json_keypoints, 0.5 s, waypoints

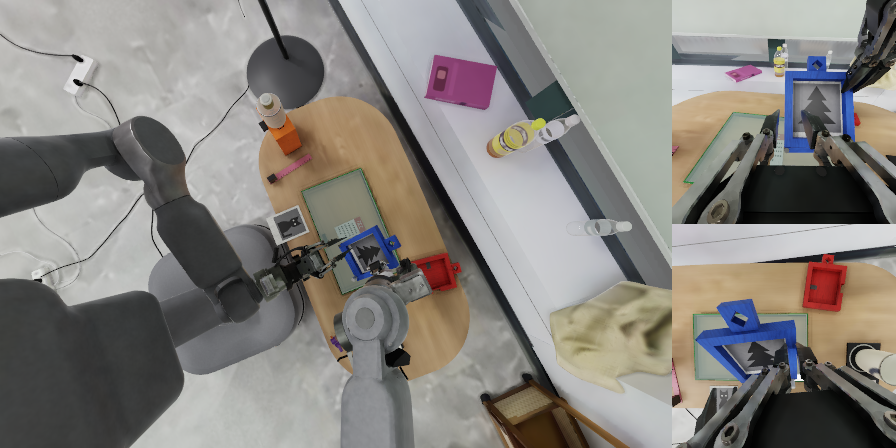R 505 -70 201, 28 3 -96, 12 -99 0, 14. L 431 30 197, 93 8 -35, 9 -100 2, 31. Camera 411 54 841, 2 6 -100, 93 -37 0
{"right": {"points": [471.6, -73.2, 316.5, 503.3, -53.0, 201.3, 507.2, -86.6, 201.5]}, "left": {"points": [319.0, 20.5, 239.0, 433.6, 4.7, 197.9, 428.7, 55.9, 196.9]}}

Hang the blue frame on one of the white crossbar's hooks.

{"right": {"points": [429.6, -88.7, 302.6, 470.6, -77.4, 189.9, 472.0, -97.4, 190.2]}, "left": {"points": [294.1, 19.4, 246.2, 408.2, 3.3, 203.9, 403.2, 55.0, 202.6]}}
